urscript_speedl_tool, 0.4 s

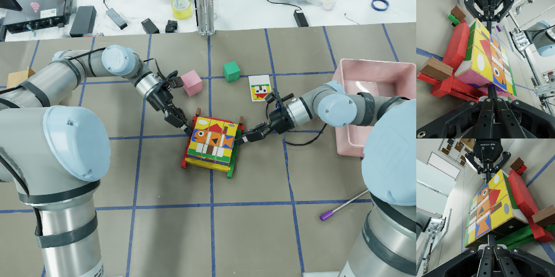R 69 752 327, -87 39 -29, 15 78 60, 0. L -94 754 366, 64 39 -66, -15 -78 -61, 1. Camera 801, -4 91 41, 100 4 0

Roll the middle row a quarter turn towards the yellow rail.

speedl(in_tool([0.006, -0.012, -0.003, 0.00, 0.00, 0.00]), a=5) # right
rq_move(255) # right
speedl(in_tool([0.007, 0.010, -0.003, 0.00, 0.00, 0.00]), a=5) # left
rq_move(254) # left
